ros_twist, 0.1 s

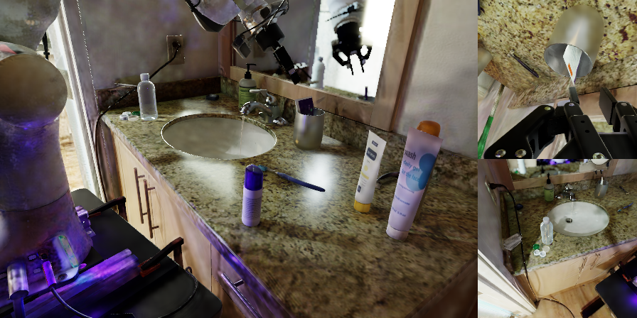R 681 -64 190, 10 -65 -76, 80 50 -32, 29. Camera -98 -572 379, 66 61 -44, 69 -73 1

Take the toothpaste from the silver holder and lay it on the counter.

twist: {linear: {x: 0.002, y: -0.001, z: -0.003}, angular: {x: 0.00, y: 0.00, z: 0.00}}
gripper: {position: 0.028}
